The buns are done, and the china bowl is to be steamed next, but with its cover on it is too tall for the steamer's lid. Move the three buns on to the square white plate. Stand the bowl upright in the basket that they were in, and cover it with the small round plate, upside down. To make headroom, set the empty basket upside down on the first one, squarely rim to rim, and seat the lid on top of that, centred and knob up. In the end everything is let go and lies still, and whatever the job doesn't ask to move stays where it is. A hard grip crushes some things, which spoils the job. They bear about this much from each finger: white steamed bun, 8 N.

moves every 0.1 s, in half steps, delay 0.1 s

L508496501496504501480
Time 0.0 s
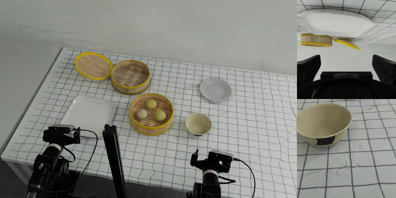C551 R562755386519543588598501478100 L409752414509540591400503508100

L517492502491510502480
L544480509479524506489
L567468515469538509500
L601458526459554516500
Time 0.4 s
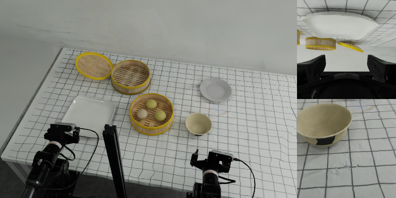C551 R562755386519543588598501478100 L414750415517549586402501519081

L624456537452564519500
L642466548453572524500
L652476555455576524500
L662496557463578524500
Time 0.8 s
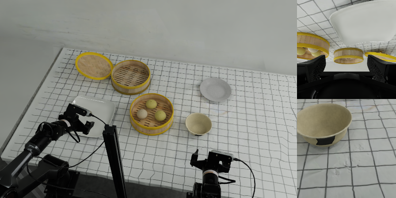C551 R562755386519543588598501478100 L434744422537572559416498554081

L665508558466578521500
L665522558475578519500
L665532555479578516500
L663542552487578513500
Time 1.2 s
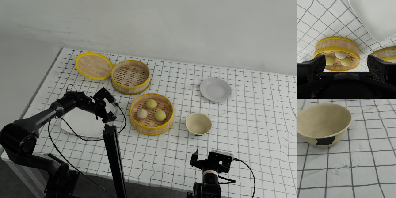C551 R562755386519543588598501478100 L461747433545585527447501585081

L662550550492578509500
L661556546499580506500
L658562543502582503500
L646558537507576500500
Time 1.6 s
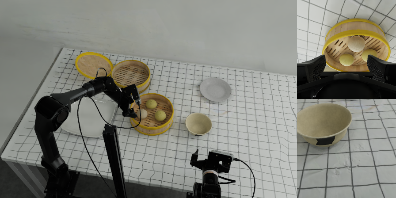C551 R562755386519543588598501478100 L483754442548587507483501599081

L633554529510572497500
L599542518509554496500
L572530508508540497500
L540516500503522498500
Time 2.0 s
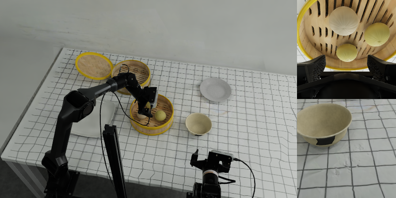C551 R562755386519543588598501478100 L504764449549587495522494597081

L522506496499512498500
L510502493497506500500
L507502492
L505502494
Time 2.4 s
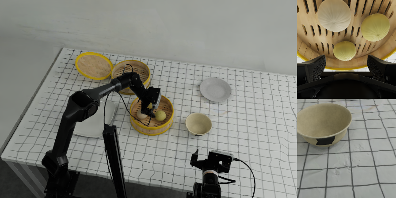C551 R562755386519543588598501478100 L506764449549587493526492596081

L505502494
L505502494
L504502495
L502500496
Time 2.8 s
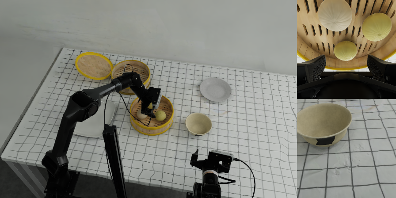C551 R562755386519543588598501478100 L507764449549587492527494596081

hold
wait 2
L503506500500500500495
L506510498500500500495
L513522497500500500493
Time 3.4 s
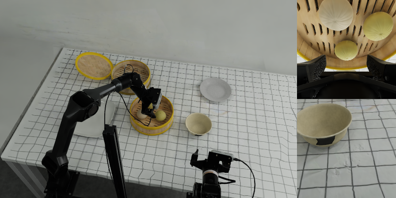C551 R562755386519543588598501478100 L507765448549587491527494596076

L519532498500498500493
L524542499502498499493
L530546503503498498493
L528542504503498498493
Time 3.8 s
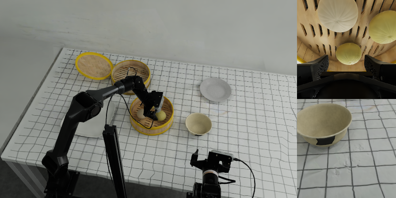C551 R562755386519543588598501478100 L510771447549587490528495596066

L522536503502498499493
L514522505502498499493
L510512503502498499493
L507506502502500499493
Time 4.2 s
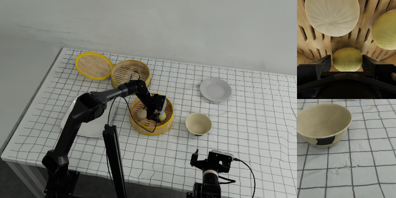C551 R562755386519543588598501478100 L513775447549587491527495596056

L504504502502500499493
L503504500500500500493
L503504500500500500493
L500492500500498500493
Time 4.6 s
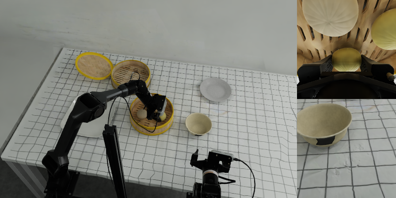C551 R562755386519543588598501478100 L513775447549586491527495596048

L498482501502498499493
L480458507502492499493
L464436515502486496495
L425416527501472494495
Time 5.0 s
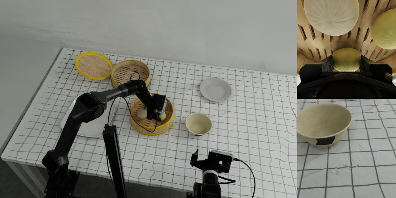C551 R562755386519543588598501478100 L512774447550586491526495596047

L393406541502462493506
L360418547501448494500
L345432548498442494500
L335458541496436495500
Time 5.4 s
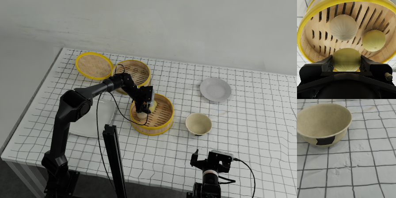C551 R562755386519543588598501478100 L492760451552586502503496600047

L330476534496434495500
L327496527495430496500
L327508524496428498500
L328520518497426500500
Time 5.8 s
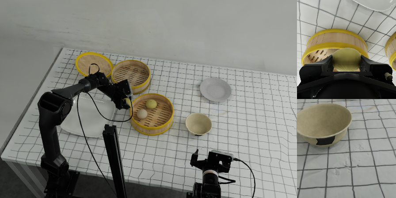C551 R562755386519543588598501478100 L465760455549586516468501595047

L327526514498426501500
L325530508501426502500
L325532505504424505500
L332534500508428507500
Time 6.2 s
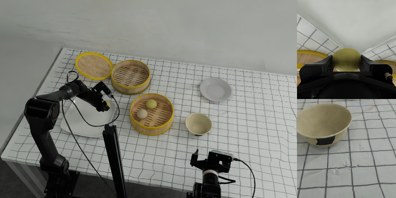C551 R562755386519543588598501478100 L437766455537587531434502575047

L338536498509430508500
L366540496509444508500
L393542499510454507500
L433540501509472506500
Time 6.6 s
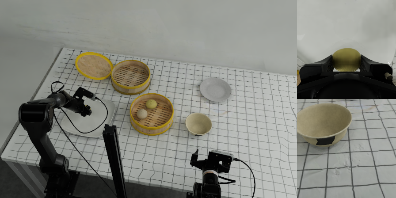C551 R562755386519543588598501478100 L418773454523588542414498551047

L458540502506484505500
L477532500502492503500
L484522499
L486512498
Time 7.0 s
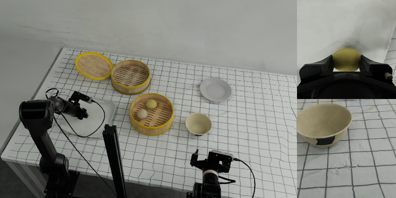C551 R562755386519543588598501478100 L413779454518586547410495544047

L488506497
L488504497
L489504496
L489504496
